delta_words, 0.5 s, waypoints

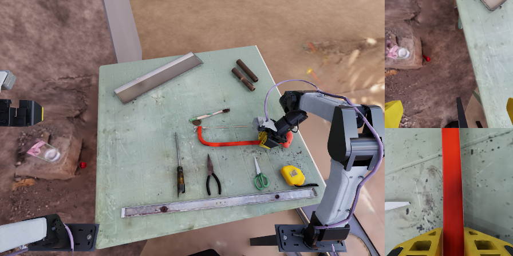R 276 764 362, -56 79 -25, -2 29 96, 16. L -458 469 306, -1 88 48, 100 1 -1, 94. Camera 782, 0 87 49, 100 0 0

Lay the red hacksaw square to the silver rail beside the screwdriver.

R right 1 up 58 away 1 tipaway 0 close 16 L right 0 tipaway 0
